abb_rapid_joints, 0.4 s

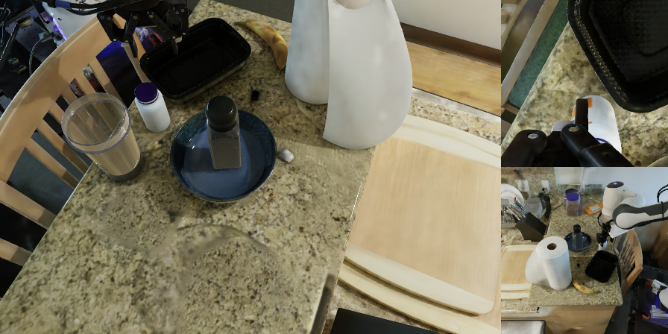R joints -13 -13 4 -129 1 116 31, 470 -70 134, -1 -1 -100, 65 76 -1, 68. Camera 916 -320 641, -29 33 -90, 75 66 0
MoveAbsJ [-12.7,-12.8,4.2,-129.1,1.1,115.8,30.7], vmax, fine, tool0;
g_MoveTo 67.7;

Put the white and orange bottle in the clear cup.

MoveAbsJ [-14.6,-7.8,2.2,-124.1,0.8,116.0,29.5], vmax, fine, tool0;
g_MoveTo 68.2;
